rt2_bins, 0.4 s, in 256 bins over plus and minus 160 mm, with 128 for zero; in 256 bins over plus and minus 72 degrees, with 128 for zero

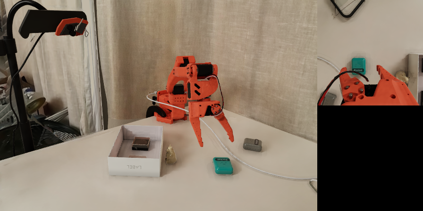R 279 -105 80, 28 -12 -95, -57 -82 -7, 57. Camera 664 -474 364, -79 49 -36, 53 85 0

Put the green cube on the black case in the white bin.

0 132 137 111 132 135 129 124
